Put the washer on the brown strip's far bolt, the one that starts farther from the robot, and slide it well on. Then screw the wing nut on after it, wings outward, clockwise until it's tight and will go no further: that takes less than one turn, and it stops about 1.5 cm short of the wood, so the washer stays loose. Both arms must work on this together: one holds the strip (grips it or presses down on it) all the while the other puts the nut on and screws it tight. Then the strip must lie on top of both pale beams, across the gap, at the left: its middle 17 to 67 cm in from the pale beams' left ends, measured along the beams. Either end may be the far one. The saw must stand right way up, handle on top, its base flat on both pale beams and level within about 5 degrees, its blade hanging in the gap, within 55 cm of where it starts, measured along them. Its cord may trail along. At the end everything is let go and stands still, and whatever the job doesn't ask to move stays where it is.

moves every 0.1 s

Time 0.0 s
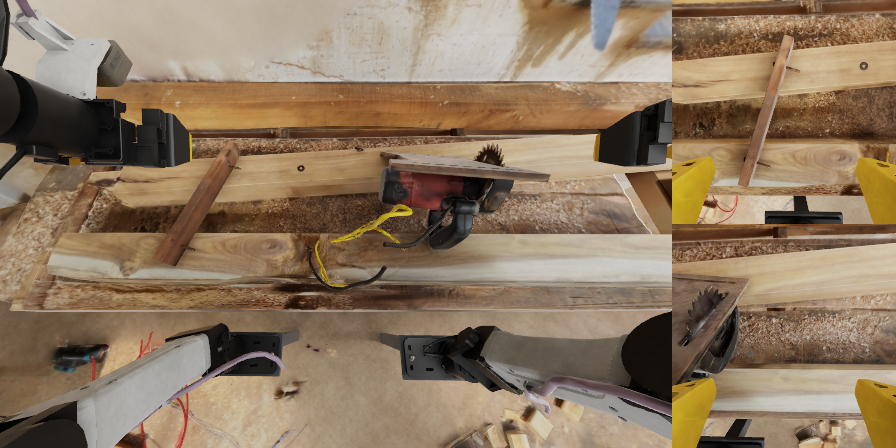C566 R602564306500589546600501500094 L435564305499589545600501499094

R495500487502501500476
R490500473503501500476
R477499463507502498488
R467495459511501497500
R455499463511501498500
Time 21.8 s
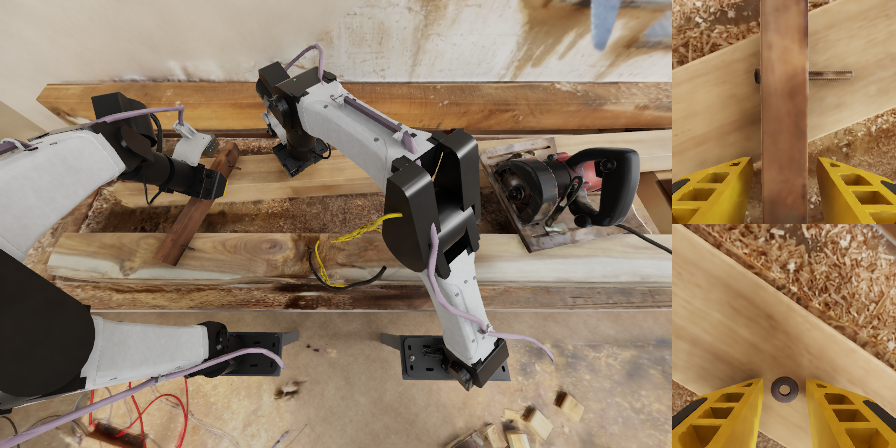C566 R477619341482595524579499562027 L428616325513591539595500469041

R502504498
R502504498
R501504498
R501504498498501499484 L501500500500500500460
R501504499499501499484 L501500500500500500460
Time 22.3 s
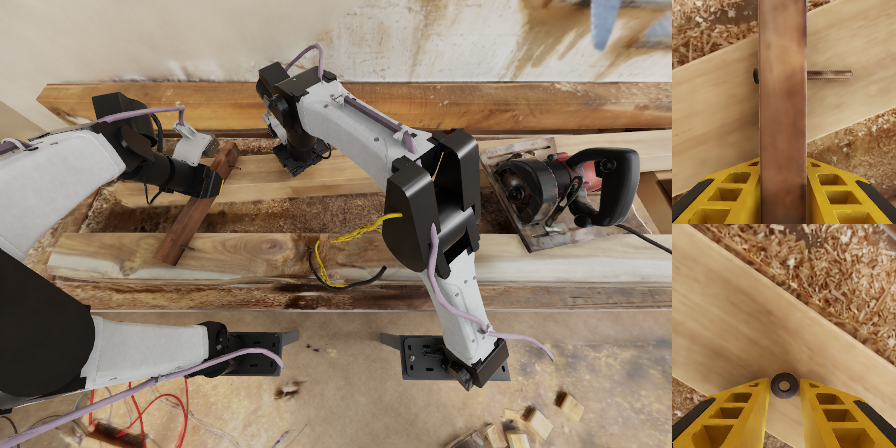C566 R478619341483596523579499562019 L428616325512591539595500469020

R500504500499501500492 L500500500500500500481
R500504500499500500495 L500500500500500500481
R500503500499500500495 L500500500500500500480
R500503500500500500495
R501493500500505505505 L500491500
R502483499500509511500 L500482500
R506473497500512515500 L502477501498500493490
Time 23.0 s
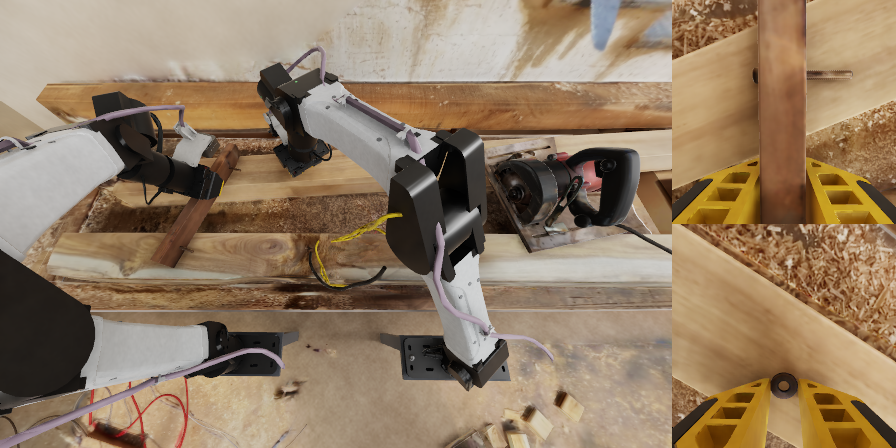C566 R478619340481595524582502558017 L428615323513593535595498469021

R507464495500513518500 L503473505498500487490
R509454498501514521500 L509474510499500482490
R510445501504515523500 L513475511500500478490
R510437502506515524500 L521478510500500475490
R511435501507515525500 L527478511500499474490
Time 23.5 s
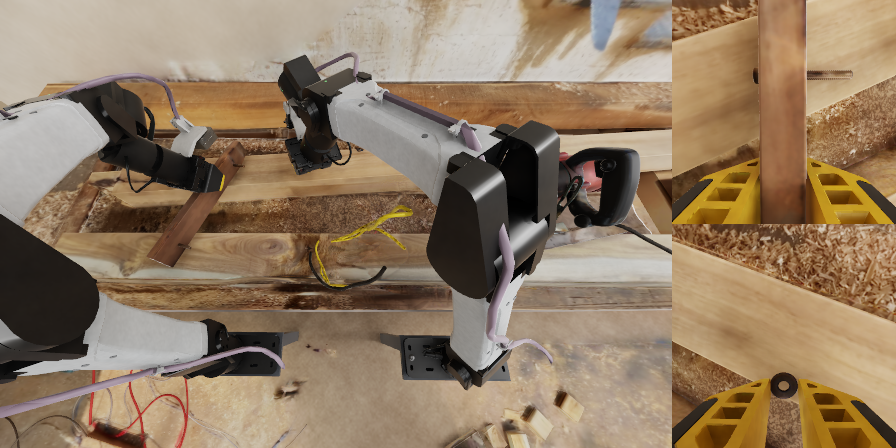C566 R482612337468591527589519542017 L433611323534591524592474471021

R510439501506515524500 L535480511500499473490
R511445500505515524500 L541480511499499473490
R509451500505514523500 L549482510498499472490
R509455500505514523500 L556483510498499472490
R505460501505514523500 L557484508498499473490
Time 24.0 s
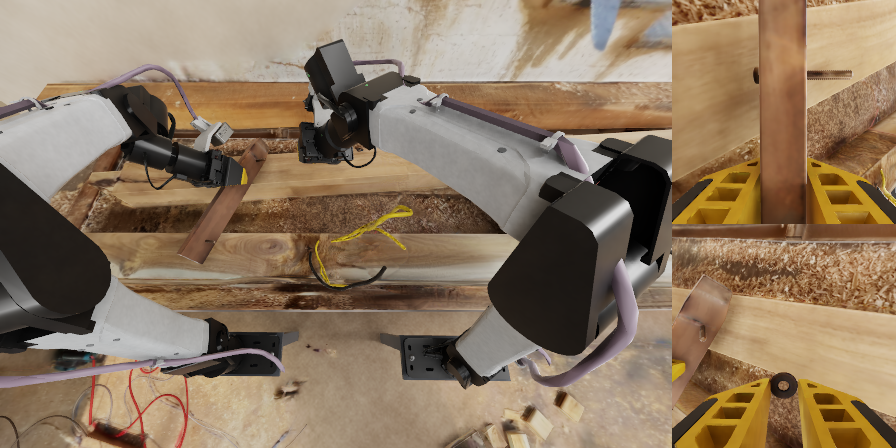C566 R485602337454581536588538528017 L447611324555581519582450474021

R503464501505515523500 L555487506497498474490
R500471502504513520500 L549491503496498477490
R498476503503512518500 L543492501495498479490
R495480505503508513500 L538491501496498482490
R493482504504504509500 L535491500496498483490
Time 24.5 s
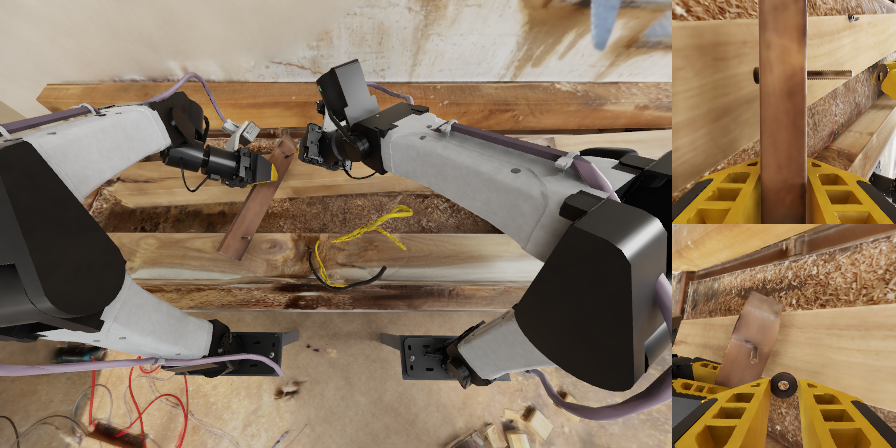C566 R485602337446571545583555513017 L465611326571568517570433477021

R492482506505502507500 L525490499497498486490
R491487506505501505500 L515489499497498489490
R492488505505500504500 L508488500499499491490
R494489503504500503500 L506488501500500493490
R496489503504500503500 L506488501501500493490
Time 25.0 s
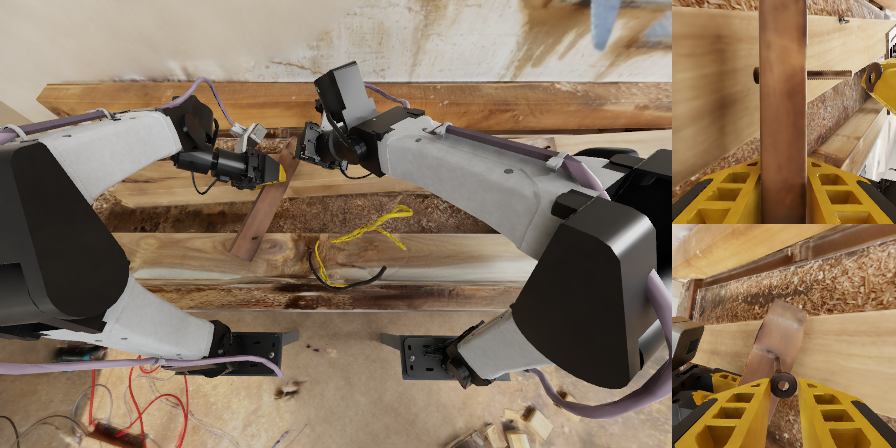C566 R483601338444569547581557512017 L469611326575565516567428481021

R497487503504500503500 L506488501501500493490
R497487503504499502500 L505489501501500494490
R497487503504499502500 L503492501502500496490
R497487503504499502500 L501494501
R497488503504500502500 L500496501
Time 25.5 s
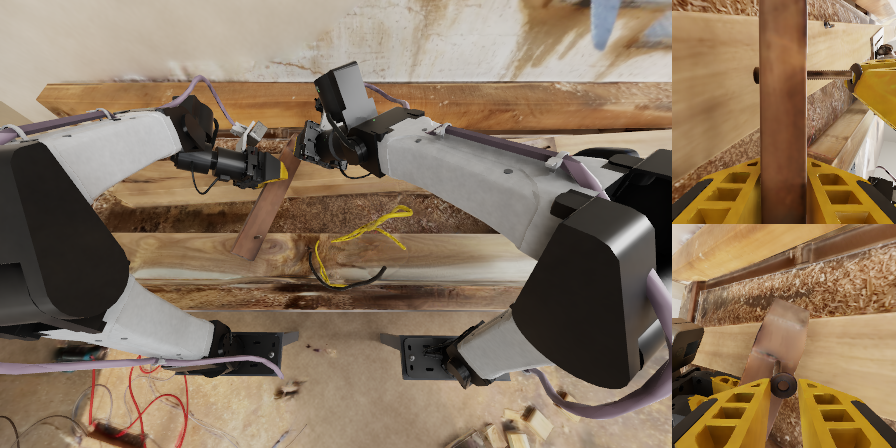C566 R483601339444568548580558512017 L470609326578560516562424481021

R498489502503500501500 L499497501
R499491501 L499497501
R500491501 L499498501
R500491501 L499498501
R500492501 L499498500
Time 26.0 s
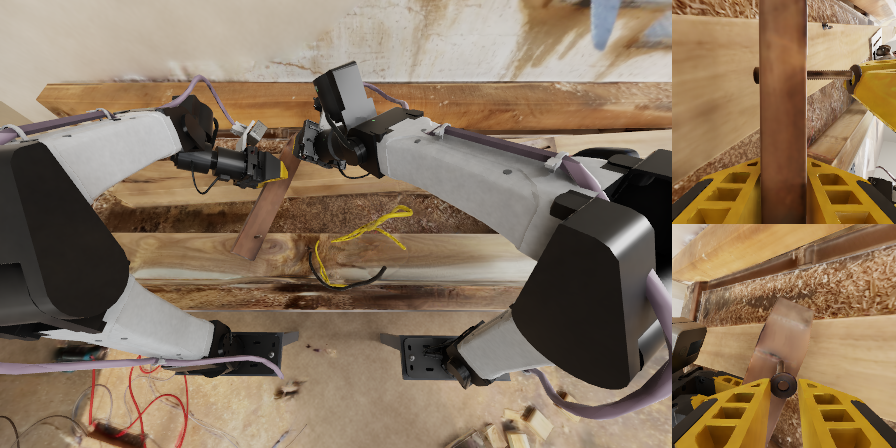C566 R482601339443567548580558513017 L470609326578560516562424480021

R500492501 L499498500
R500492501 L500498500
R500492501
R500494501
R500497500
hold
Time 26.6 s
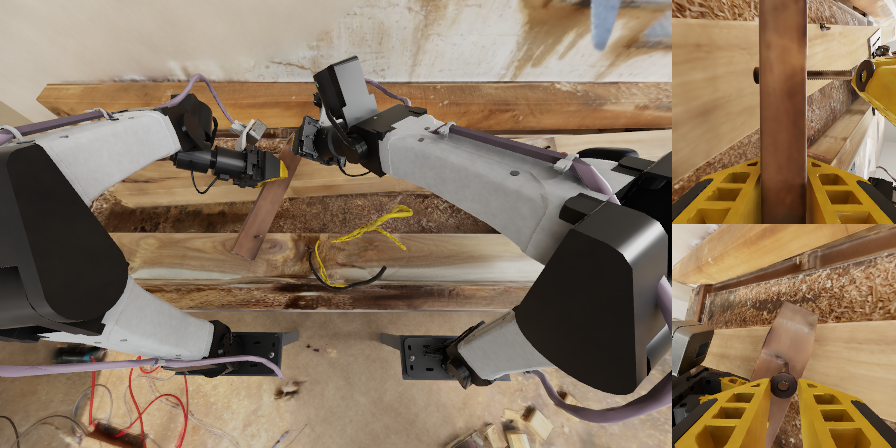C566 R482598339443566549580559514017 L470609326578560517562424480021

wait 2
R500503501
R499506502
R497508502
R495510503
R494512503
R494515504
R495516504
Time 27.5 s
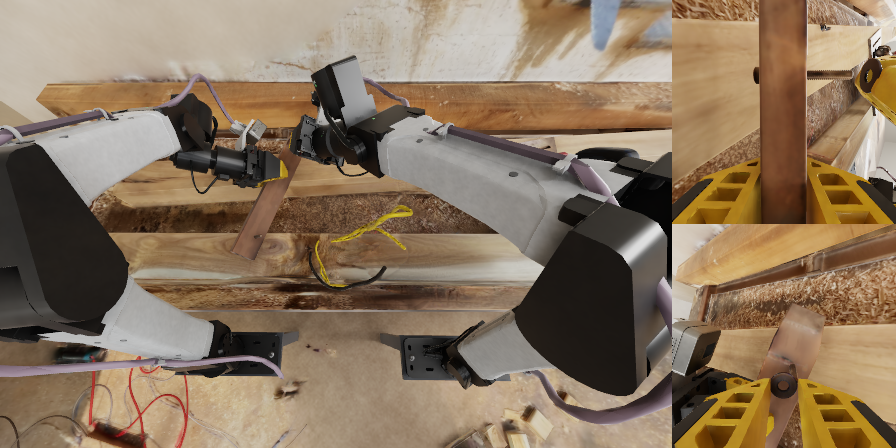C566 R481597339442564550579560516017 L470609326578560517562425480021

R497517503
R498518503
R498518503
R498518503
R498518503
R499516502
R499510501
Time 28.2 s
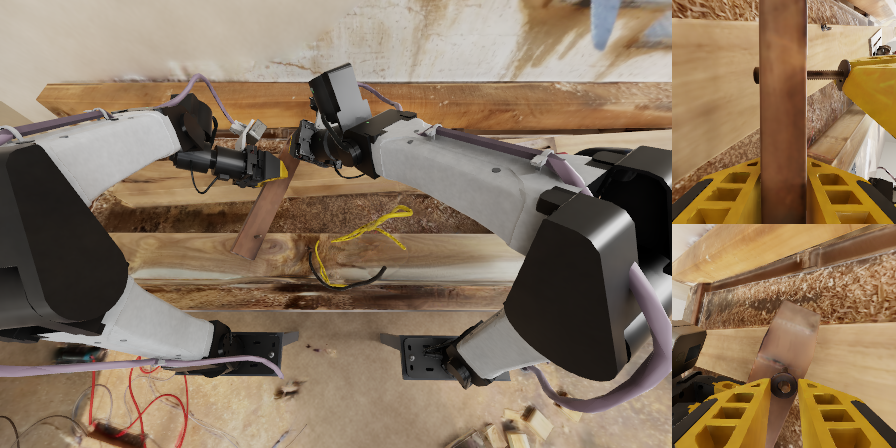C566 R480601340443566549580559515017 L470609326578560517563425480021

R500504500
hold
R500502499
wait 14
R501503500
R501504500
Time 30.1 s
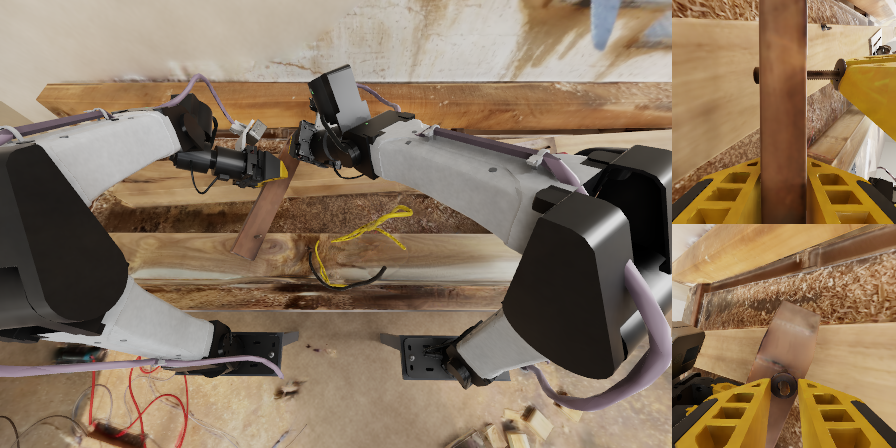C566 R480601340443566549580559514017 L470609326578560517563425480021

R501503500
R501502500
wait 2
R500501501
hold
R499501501
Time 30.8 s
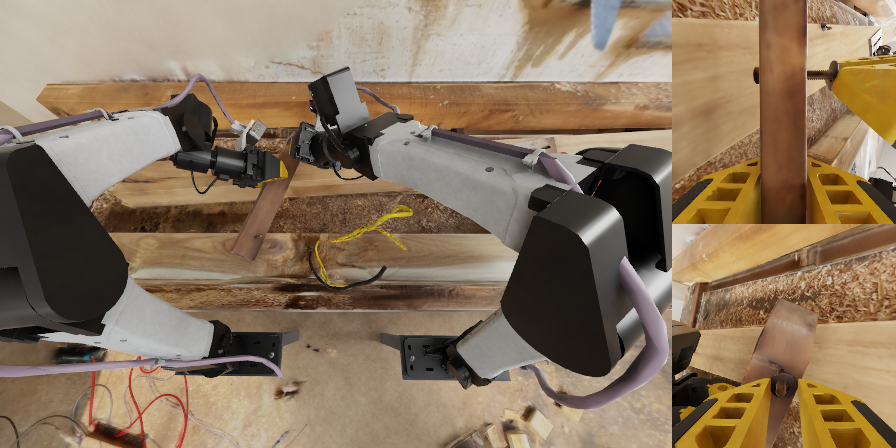C566 R480602340443566549580559514017 L470609326578560517563425480021

R499501501
R498501502
R498501502
R498501501
hold
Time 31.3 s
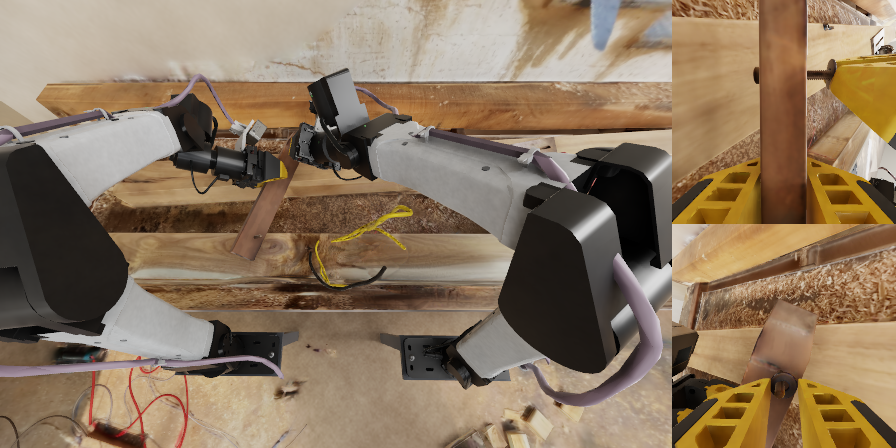C566 R480603341443566549580559514017 L470609326577561517563425480021

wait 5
R501497500
R504494499
R505491498
R507489498
R507489498
R507488498
R506487499 L501498500
R506487498
R506487498
R506487499
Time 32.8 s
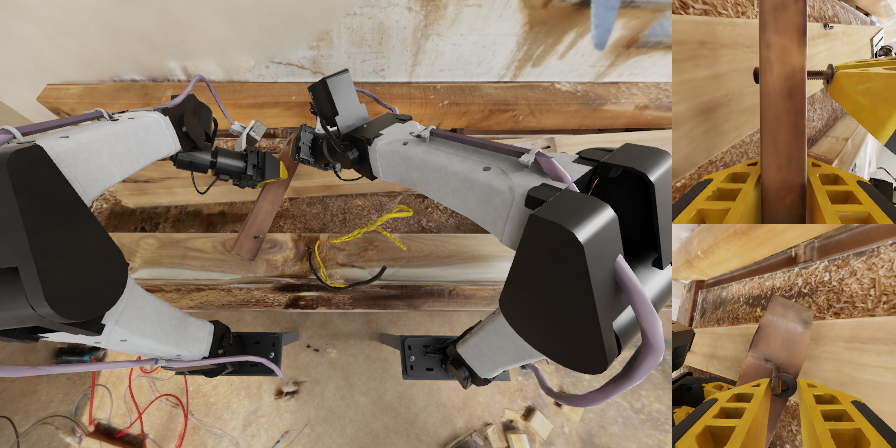C566 R480603340444567548580558513017 L470609326578560517563425480021

R503487500
R502489500
R502491501 L498501501
R502493501 L498502501
R501496501 L498503501
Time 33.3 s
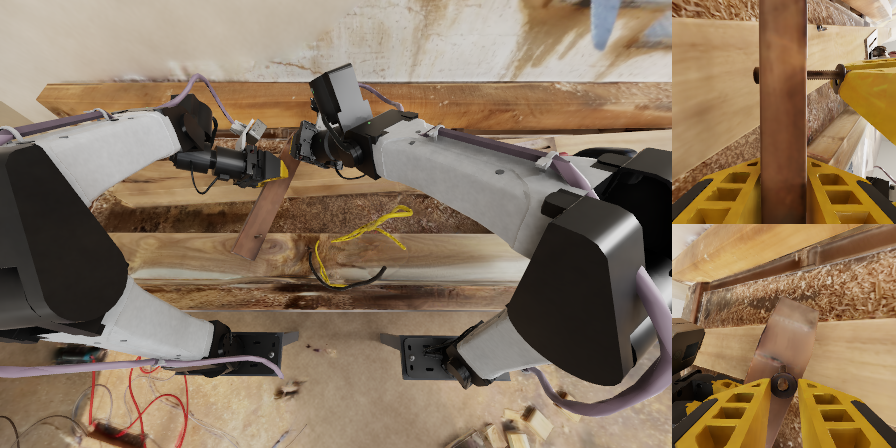C566 R481601339443566549580558514017 L471608326579559517561424480021

L498503501
L498502501
L498502501
L498502501
L498502501
hold
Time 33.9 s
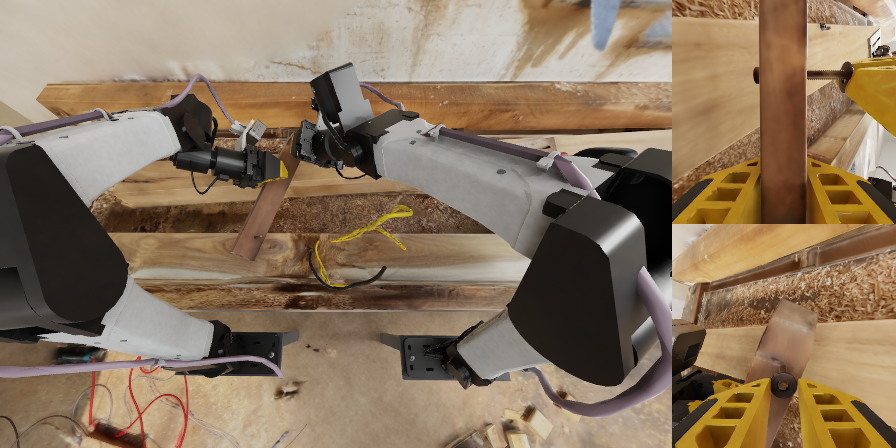C566 R481601340443566549580558514017 L470609326578560517562424480021

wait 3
R499501501
R499503502
R498504502
R496506503
R497506503
R497506502
R497506502
R497506502
R497507502
R497507502
R497507501
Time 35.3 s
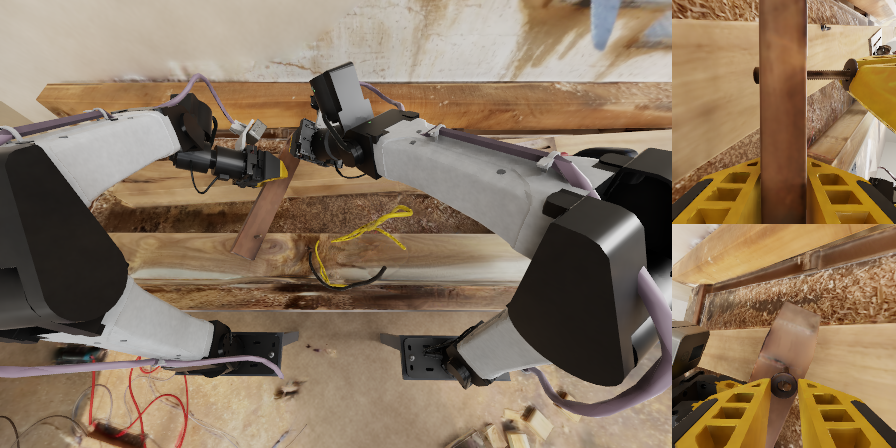C566 R481600340442565550579559515017 L470609326578560517563425480021

R498508501
R498508501
R499506501
R499502500
hold
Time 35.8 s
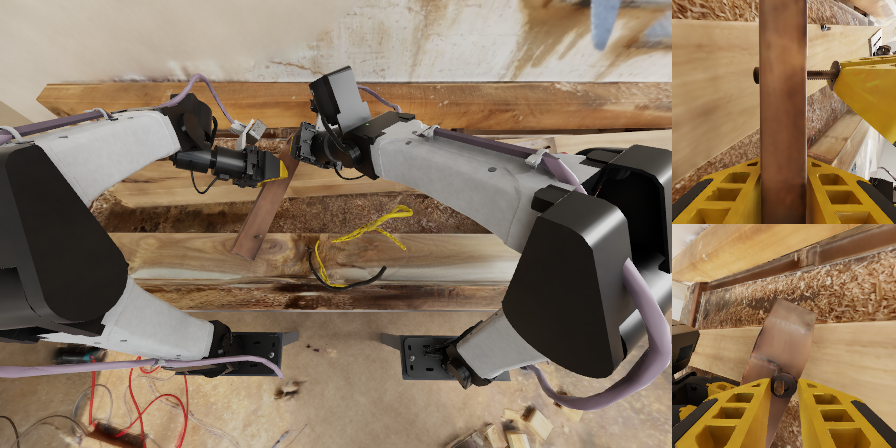C566 R480602340443566549580558514017 L470609326578560517563425479021

hold
R500499501
R499498501
R499498501
R499498501
R499498501
R499498502
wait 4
R500501499
R499502498
R500502498
R500502498
R500502498
R500502498
R500502498
R500502498
R500502498
R500502498
R500502498
R500502498
R500502498
R500502498
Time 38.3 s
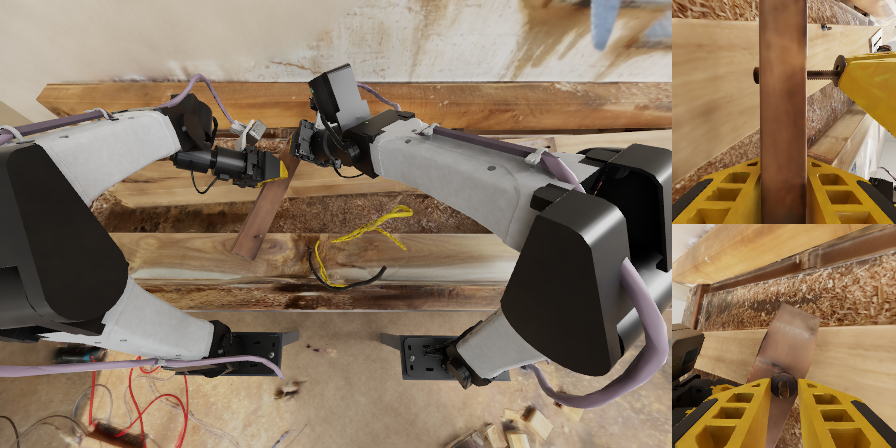C566 R480601341443566549580559514017 L470609326578560517563425480021

R500502498
R500502498
hold
hold
hold
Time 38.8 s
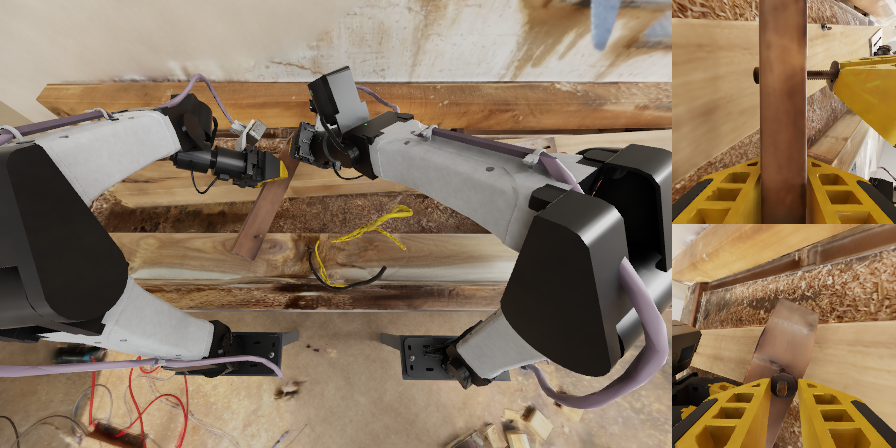C566 R480602340443566549580559514017 L470609326578560517563425480021

hold
R500498501
R500497501
R500497501
R500497502
R500497501
R500497501
R500497502
R500497502
R500497501
R500497501
R500497501
R500497501
R500497501
R500497502
R499497502
R499497502
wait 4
R501502500
R501503500
R501503499
R501503499
R501503499
R501503499
R501503499
R501503499
R501503499
R501503499
R501503499
R501503499
R501503499
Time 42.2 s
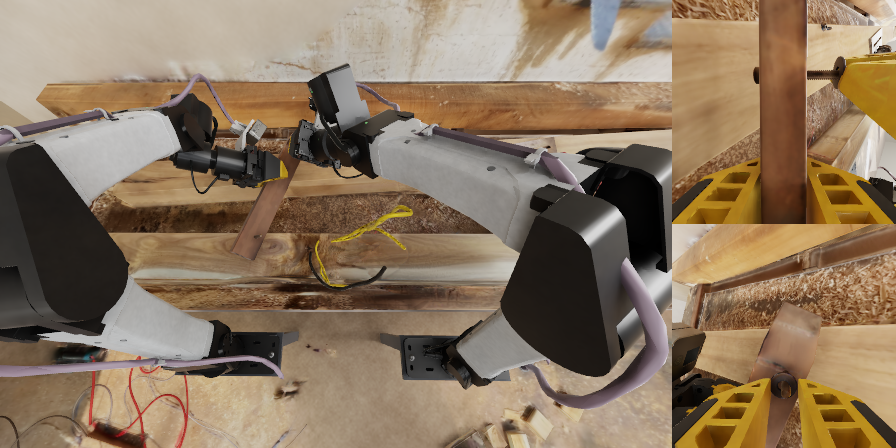C566 R480601341443566549580559514017 L470609326578560517563425480021

R501503499
R501502499
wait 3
R500500501
hold
R499500501
R498501501
R497502501
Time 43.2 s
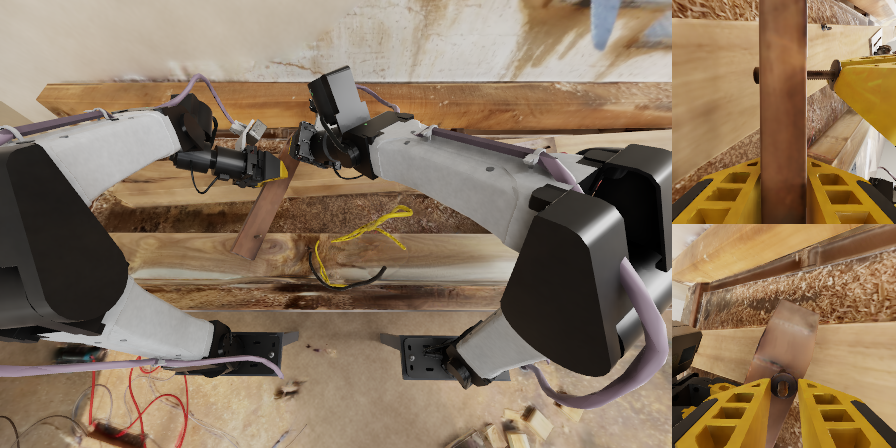C566 R480602340443566549580559514017 L470609326578560517563425480021

R497503501
R498504501
R498504500
R498504500
R498504500
R498504500
R498504500
R498504500
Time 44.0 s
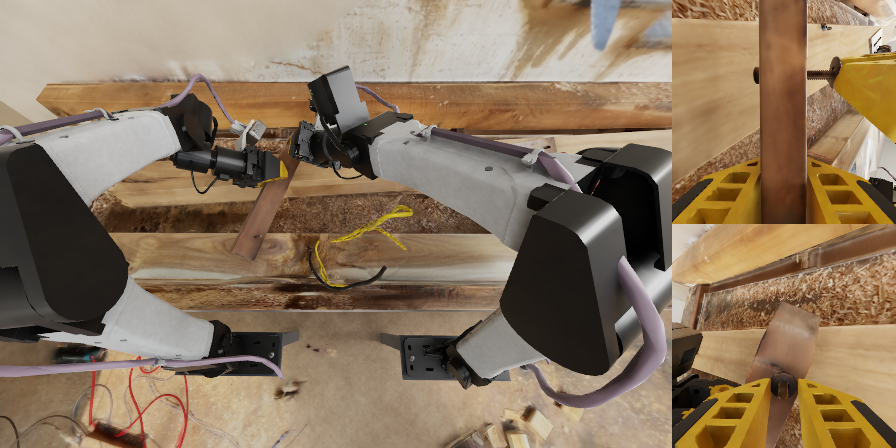C566 R480602341443566549580559514017 L470609326578560517563425480021

R498503500
R498501500
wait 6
L501498500
L501498500
L501498500
L501498500
L501498500
L501498500
L501498500
hold
hold
hold
R500498499
hold
R500499498
R500499497
R500498497
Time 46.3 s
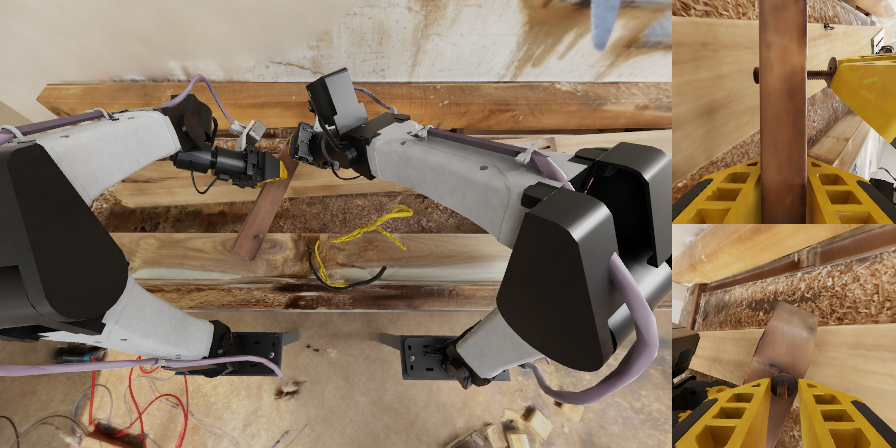C566 R479603341443566549580558514017 L470609326578561517563425480021

R500499497
R500499498
R500499498
R500499498
R500499498
R500499498
R500499498
R500499498
R500499498
R500499498
R500499498
R500499498
R500499498
R500499498
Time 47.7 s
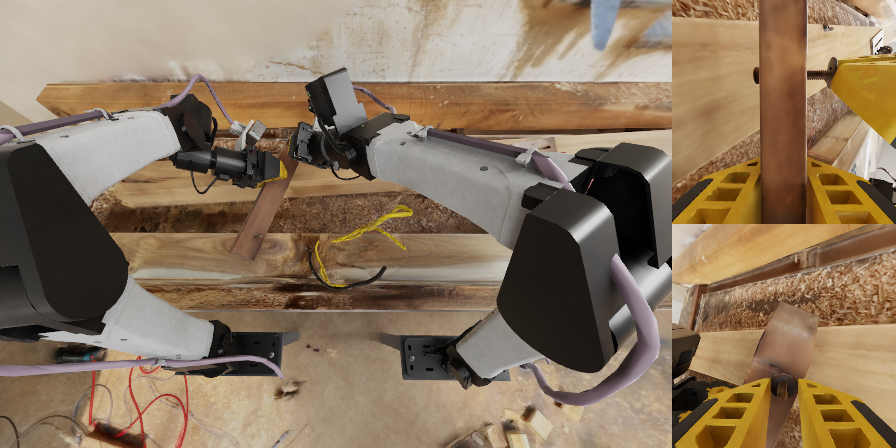C566 R479603341444566550580558514017 L470609326578560517563425481021

hold
hold
R502501499 L497503500500500503490
R502501499 L497504500499500504490
R502501499 L497504500499500504490
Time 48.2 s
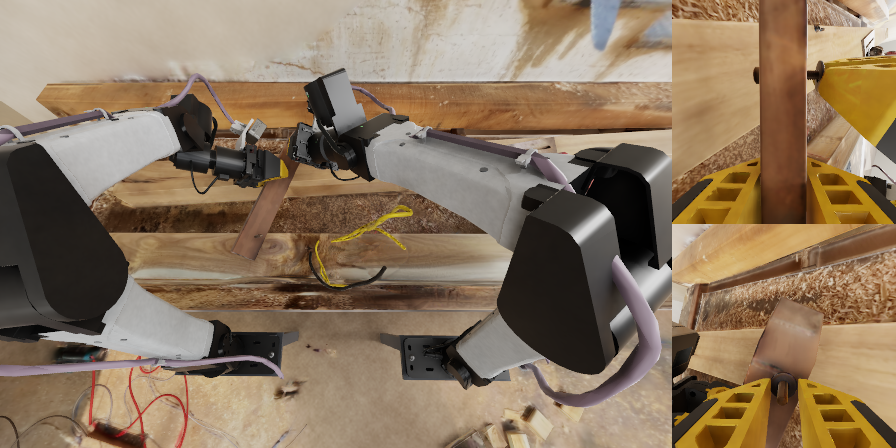C566 R479603340444566550580558514017 L471608326580558517560423480021

L496504501499499504490
L496503502500499503490
R501499501 L496503502
R501499501 L497502502
R501498501 L497502502
